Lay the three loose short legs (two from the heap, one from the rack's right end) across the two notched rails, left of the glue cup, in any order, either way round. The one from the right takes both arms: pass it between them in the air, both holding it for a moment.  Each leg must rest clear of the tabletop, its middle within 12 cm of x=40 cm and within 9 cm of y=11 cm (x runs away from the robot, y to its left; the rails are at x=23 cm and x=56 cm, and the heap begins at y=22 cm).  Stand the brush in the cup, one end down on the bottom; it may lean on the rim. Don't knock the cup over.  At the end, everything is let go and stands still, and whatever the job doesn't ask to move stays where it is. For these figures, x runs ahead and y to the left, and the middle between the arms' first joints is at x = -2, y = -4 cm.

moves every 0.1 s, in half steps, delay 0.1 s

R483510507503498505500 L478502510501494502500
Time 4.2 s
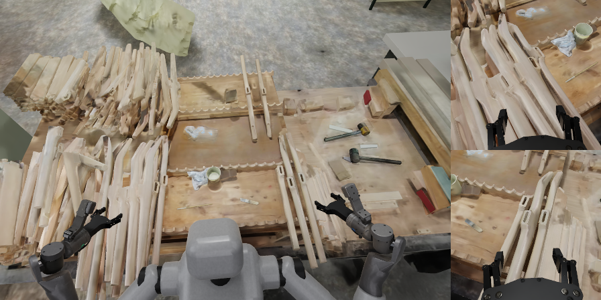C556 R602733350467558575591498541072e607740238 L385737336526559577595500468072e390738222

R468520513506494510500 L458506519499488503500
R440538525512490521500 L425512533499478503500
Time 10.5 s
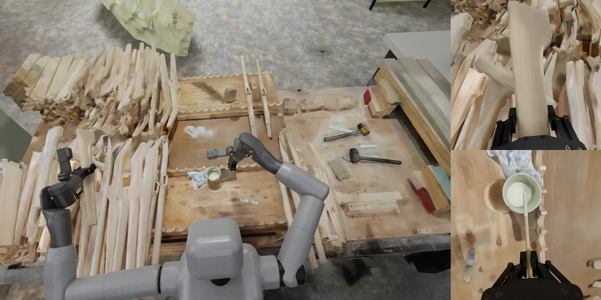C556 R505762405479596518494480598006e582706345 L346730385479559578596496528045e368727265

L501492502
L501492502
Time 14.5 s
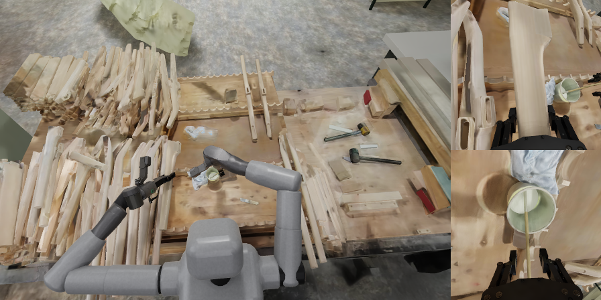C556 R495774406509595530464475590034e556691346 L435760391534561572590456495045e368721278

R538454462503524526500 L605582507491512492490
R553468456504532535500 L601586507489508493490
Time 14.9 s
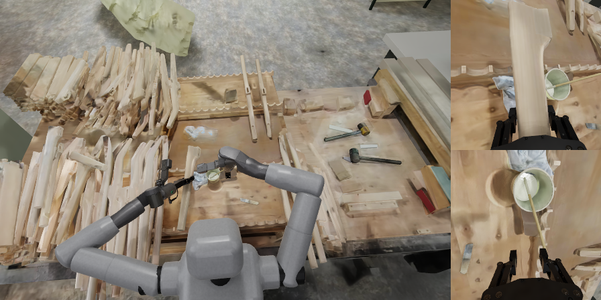C556 R504766398496595532489468594034e576691341 L456774393542562567587451491045e371719295

R578494463504540532500 L529578495
R582502467505542529500 L512560493e514490529
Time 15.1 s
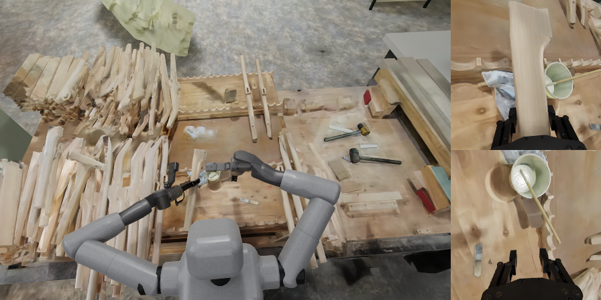C556 R511764394488593535507466594034e589695337 L461782394543562566586450491045e373719300

R593506477506546522500e583492419 L502538499e511482519
R604504485508550518500e579504416 L499524498
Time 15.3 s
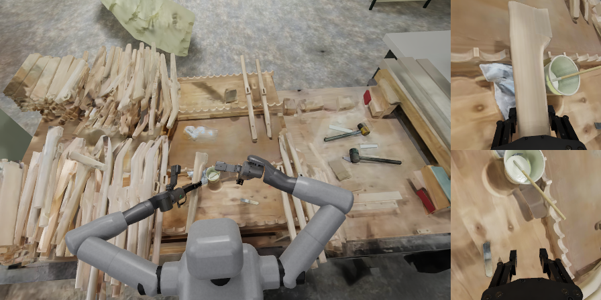C556 R519765391485591538525467591034e599697330 L462788393543563565586450491045e374719303

R610506491510552517500 L498514501498500501514
R608512492509550516500 L499512498498500501510
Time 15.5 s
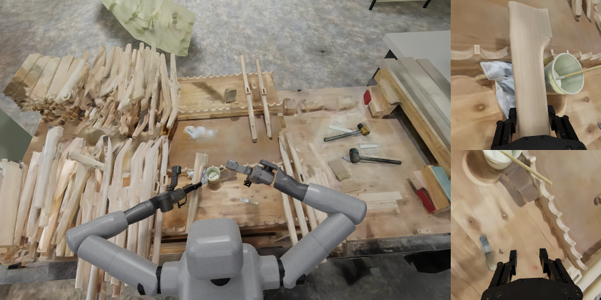C556 R530766390486589544544466583034e607698321 L462789393543563565586450491046e375718304

R605520491507550512500 L499508498498500501508
R600522489507552512500 L500508496
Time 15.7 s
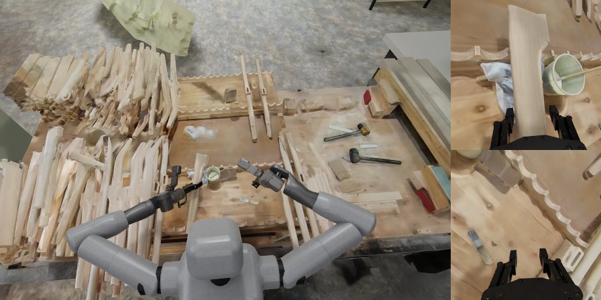C556 R541767390490587549560466572034e614703314 L462789394543563565586450491054e375718304

R593520486508552509500 L500510496
R588520485508552507500 L498508497
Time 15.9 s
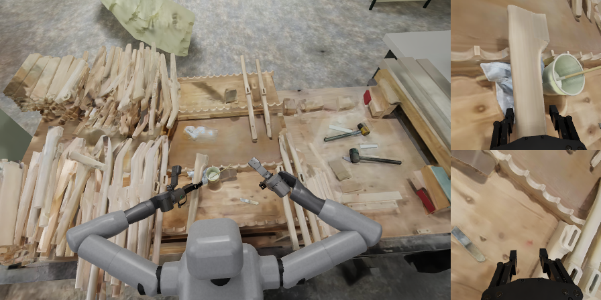C556 R552769389497585553575467558034e618707307 L462789394543563565586450491054e375718304

R578524479509550504500 L498508497
R568526473507550501500 L498508497e502490503
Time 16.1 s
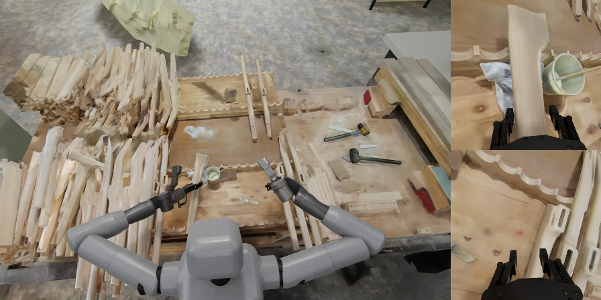C556 R561771387506583556585467541034e620710303 L462789394543563565586450491054e375717304

R551528469505546497506 L498508497e502490503
R540526468506540494506 L498508497
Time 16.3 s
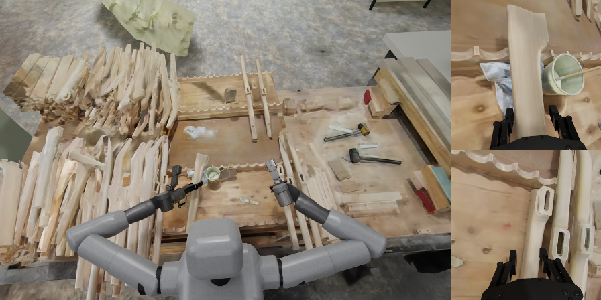C556 R568774385517581556591466523035e621712301 L462789394543563565586450491054e375717304

R524522473502528496505 L498508497
R512516481501516497500 L498510497
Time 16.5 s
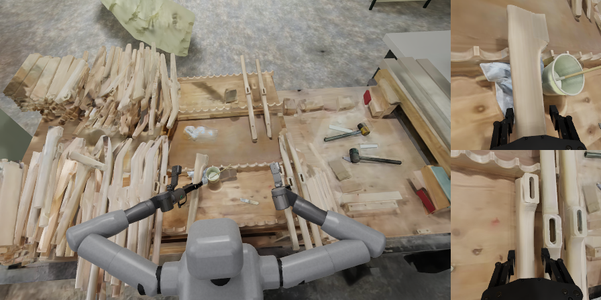C556 R572776382526580555593464509039e621711301 L462789394543563565586450491054e375716305

R506504494501508497500 L498508497
L499504498
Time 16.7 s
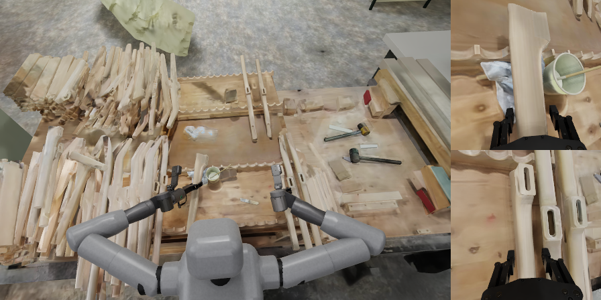C556 R573778380529580553593463504040e620709302 L462790393543563565586451491054e375716305

R501496502 L499504498
L499504498
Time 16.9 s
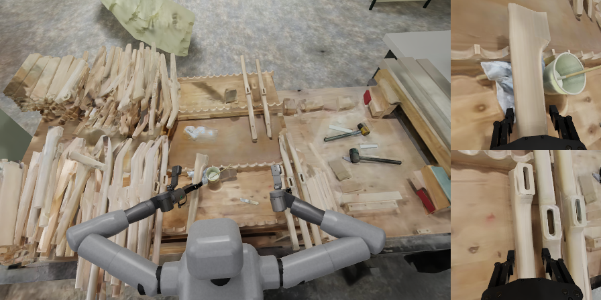C556 R573778380530579553593463504040e620708303 L462790393543563565586451491054e375716305

L499504498
L499504498
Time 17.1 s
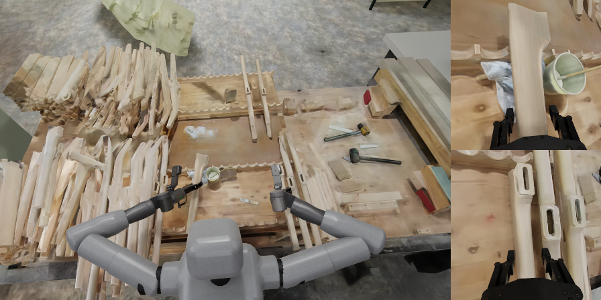C556 R573778380530579553593463504040e620708303 L462790393543563565586451491054e375716305

L499504498
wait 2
L491484492
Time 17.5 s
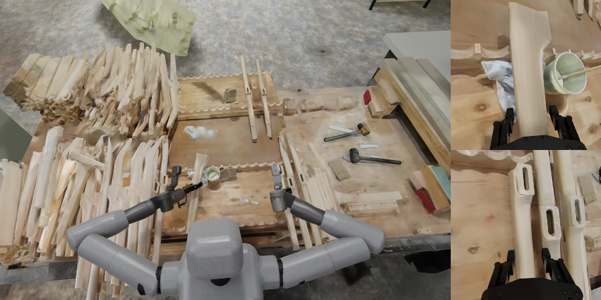C556 R573778380530579553593463504040e620708303 L462790393543563565586451491054e375716304

L479468484
L462446485504494495500
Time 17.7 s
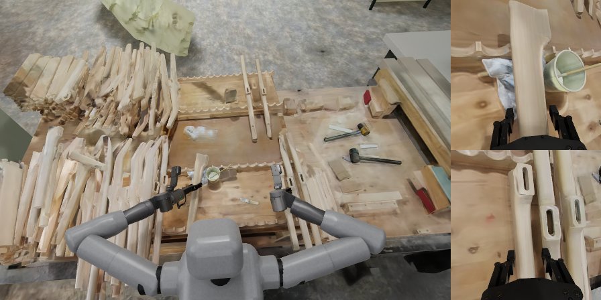C556 R573778380530579553593463504040e620708303 L461789392543564564587451491054e374716302

L451434486506490490500
L433430492510478481500
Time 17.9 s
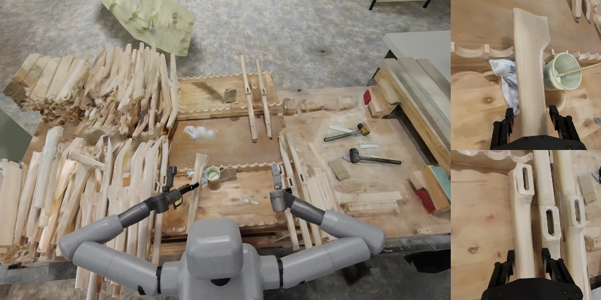C556 R573778380530579553593463504040e620708303 L456784390543563565586449493054e371717295

L419430500514466472500
L411434502515460466500
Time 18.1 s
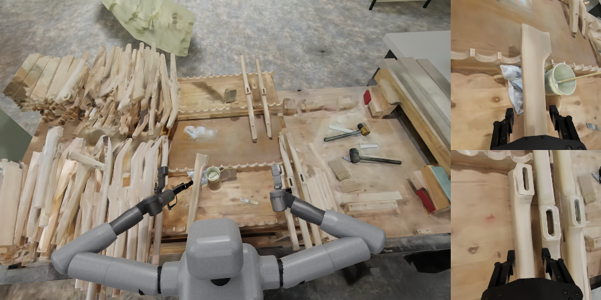C556 R573778380530579553593463504040e620708303 L449777389541557571582442499054e369719285

L409436506515460466500
L405438510512464473500
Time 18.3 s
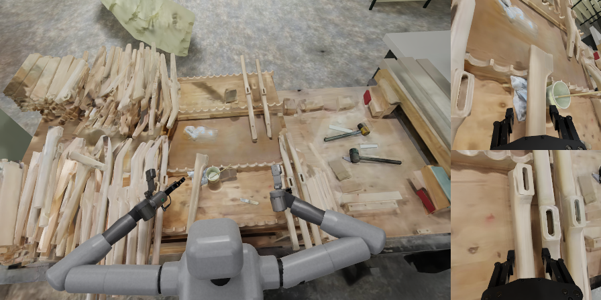C556 R573778380530579553593463504040e620708303 L440771390537548580573432507054e368723274

L399438513510466478500
L395436518508468486500
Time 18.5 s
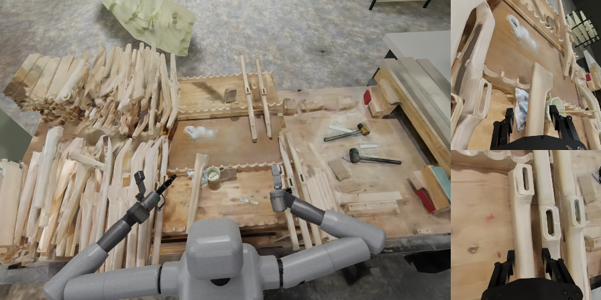C556 R573778380530579553593463504040e620708303 L430765390531542585565425513054e368726266

L391438523504472491500
L391434527504476495500
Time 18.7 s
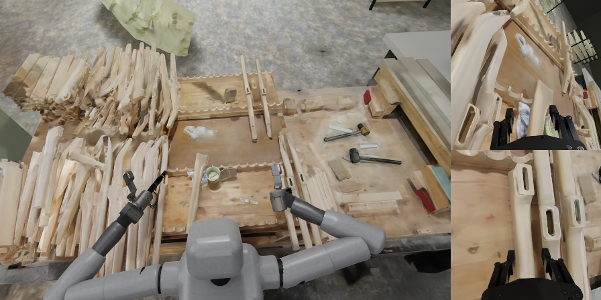C556 R573778380530579553593463504040e620708303 L420759392523540589560422519054e369729261

L385434528502476499500
L383434529499478503500
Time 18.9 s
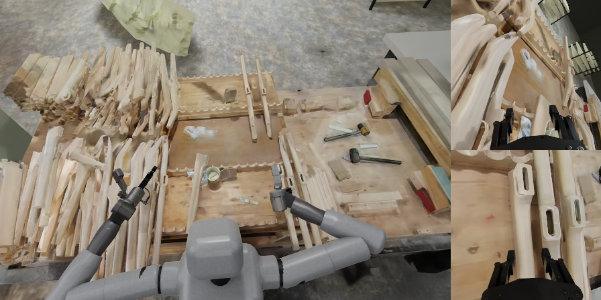C556 R573778380530579553593463504040e620708303 L408754395516540590557422524054e369731260

L384428534499480503500
L385426536498482505500
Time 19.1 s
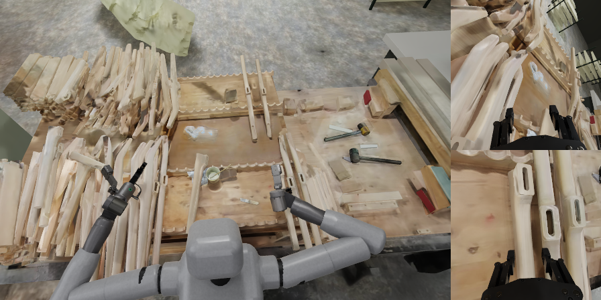C556 R573778380530579553593463504040e620708303 L396749397509542590556423530054e369735262

L387428536497484506500
L389434535495484507500
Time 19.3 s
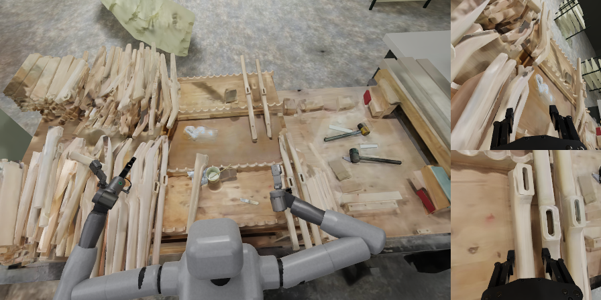C556 R573778380530579553593463504040e620708303 L385743401502544590556425536054e369737267

L388438534493484508500
L390448530488484511500e502490572
